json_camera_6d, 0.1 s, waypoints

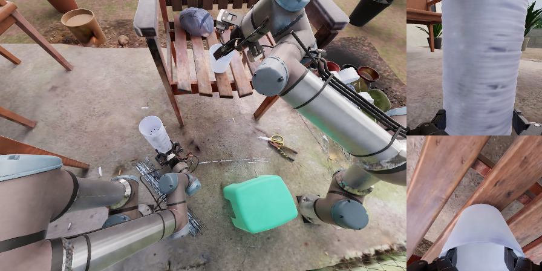R 75 -344 558, -41 -10 91, -75 60 -27, 65. L -229 55 759, -60 -60 53, 79 -56 25, 88. Camera 844, 3 -38 -93
{"right": {"position": [0.075, -0.344, 0.558], "rotation": [0.518, 0.791, 0.326, -0.751, 0.603, -0.270], "gripper": 0.065}, "left": {"position": [-0.229, 0.055, 0.759], "rotation": [-0.143, -0.566, -0.812, 0.787, -0.562, 0.254], "gripper": 0.088}}

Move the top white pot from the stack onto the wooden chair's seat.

{"right": {"position": [0.075, -0.348, 0.548], "rotation": [0.518, 0.790, 0.328, -0.751, 0.603, -0.269], "gripper": 0.061}, "left": {"position": [-0.229, 0.055, 0.759], "rotation": [-0.145, -0.567, -0.811, 0.790, -0.560, 0.250], "gripper": 0.088}}
